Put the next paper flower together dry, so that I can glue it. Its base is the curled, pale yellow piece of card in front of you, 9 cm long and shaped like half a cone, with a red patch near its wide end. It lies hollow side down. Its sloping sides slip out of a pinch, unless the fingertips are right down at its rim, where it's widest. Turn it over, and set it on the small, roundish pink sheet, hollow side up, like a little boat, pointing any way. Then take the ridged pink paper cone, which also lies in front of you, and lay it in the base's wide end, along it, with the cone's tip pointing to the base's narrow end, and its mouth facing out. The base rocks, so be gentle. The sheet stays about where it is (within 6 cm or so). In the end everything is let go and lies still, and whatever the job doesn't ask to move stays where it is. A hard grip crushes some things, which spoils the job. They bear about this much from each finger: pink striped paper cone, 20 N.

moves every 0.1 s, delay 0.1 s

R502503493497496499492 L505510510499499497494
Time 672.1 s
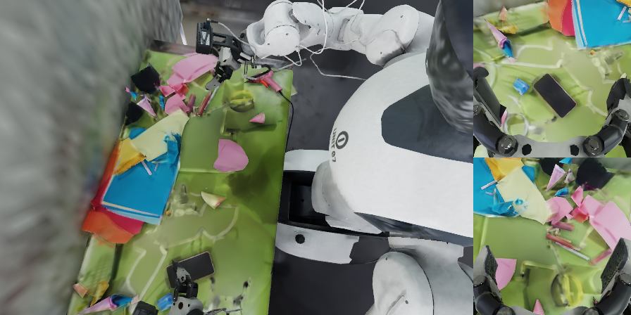C575 R476657356419559497497501600121e582657396 L456650213427560533539498592120e563656174

R503506486494493498492 L510520520498499493494
R504507485492492497494 L513524528497500491500e497485486
R503505491494495498500e506493506 L509515520498500495500e497480481
R502505492494495498491e506491508 L509516518497501495493
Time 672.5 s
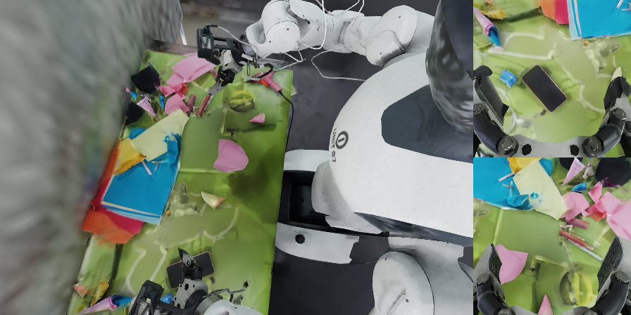C575 R478659351422560484488510599113e584658395 L460657221432567530537496593115e562654172

R504508489495493497492 L512523522497500492493
R504507486493492497495 L513524527497500492500e485485492
R502504490495495499500 L509515519498500495500e488481488
R502505491495495499491 L509515517496500495494
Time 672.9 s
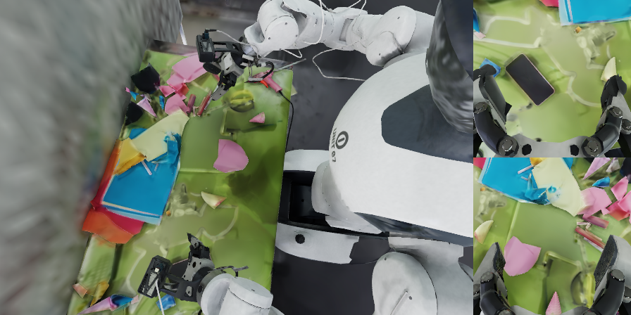C575 R479661346426561472479519596105e586657396 L464665229439575527536496593108e559649168

R504507486493493498491e503500501 L510519522497500493494
R503507485492493497495e502500501 L513522528498501492500e478493503
R503506491495495497500 L508515519498500495500e482488498
R502506490495494498492 L507516517497500495494
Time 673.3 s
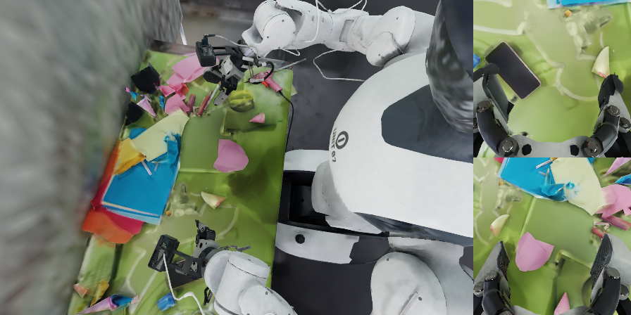C575 R481663340431560459471528591097e587658396 L468673237446581523534496594103e552647169

R503506486493492498492 L509520521497499493494
R504507485492492497494 L512523527497499492500e475499512
R502505490495495498500 L508515520498500495500e480491504
R502505490495495498491 L508515517498501495494
